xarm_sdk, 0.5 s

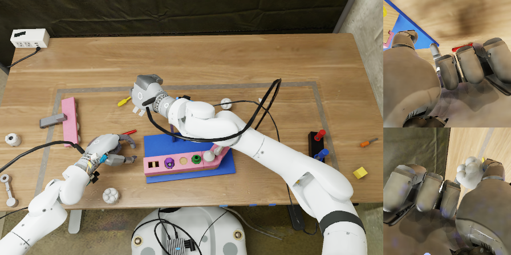R 613 97 214, 69 -18 -70, -53 -79 -32, 46, tips -68 -137 229, -65 -196 230, -31 -146 129, -10 -149 126, 9 -156 117. L 485 178 41, 0 -53 -85, 99 14 -9, 28, tips -51 146 218, -50 184 219, -20 149 122, 1 151 118, 20 157 110. Camera 107 0 1036, 42 -2 -91, -6 -100 0
right.set_servo_cartesian([612.7, 97.0, 214.2, -155.6, -39.9, -50.1])
right.set_gripper_position(410)
right.move_thumb(-67.6, -136.9, 228.6)
right.move_index(-65.0, -195.9, 230.0)
right.move_middle(-30.6, -146.3, 129.1)
right.move_ring(-9.9, -148.8, 125.7)
right.move_little(9.3, -155.6, 117.4)
left.set_servo_cartesian([484.7, 177.9, 41.1, -173.8, 31.8, 101.2])
left.set_gripper_position(250)
left.move_thumb(-50.7, 145.8, 217.7)
left.move_index(-50.0, 183.6, 219.2)
left.move_middle(-19.9, 149.5, 121.6)
left.move_ring(0.9, 151.3, 118.0)
left.move_little(20.1, 157.3, 109.8)

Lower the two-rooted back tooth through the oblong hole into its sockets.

right.set_servo_cartesian([484.9, 157.8, 208.8, -153.1, -62.0, -36.2])
right.set_gripper_position(0)
right.move_thumb(-67.7, -136.6, 228.6)
right.move_index(-64.9, -195.7, 230.0)
right.move_ring(-10.0, -148.9, 125.6)
left.set_servo_cartesian([485.4, 177.3, 40.7, -173.8, 31.8, 101.2])
left.set_gripper_position(270)
left.move_thumb(-50.6, 146.6, 217.5)
left.move_index(-49.7, 182.8, 219.1)
